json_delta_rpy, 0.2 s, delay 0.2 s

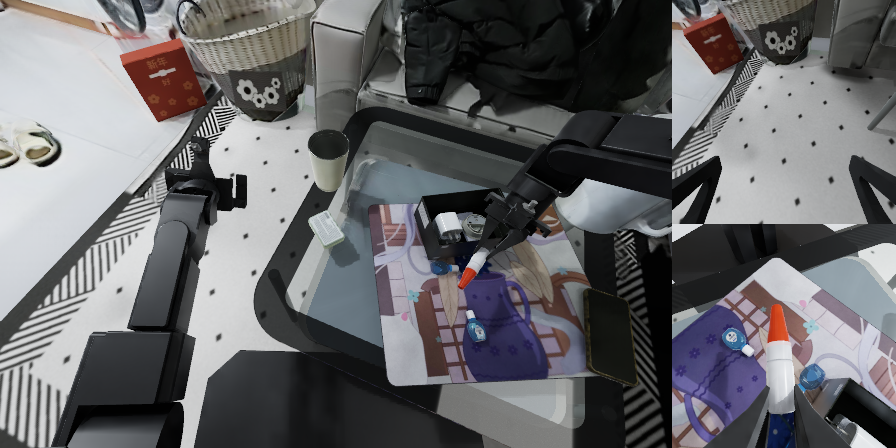R 436 -235 112, -50 43 -75, 68 74 -3, 16. L 611 279 72, 83 11 -54, 3 -99 -15, 99. Base. Camera 216 23 581, 50 0 -87, 2 -100 2

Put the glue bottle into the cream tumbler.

{"right": {"position": {"x": 22.0, "y": 25.6, "z": 18.7}, "rotation": {"roll": -2.8, "pitch": -4.2, "yaw": 6.5}, "grip": 0.09}}
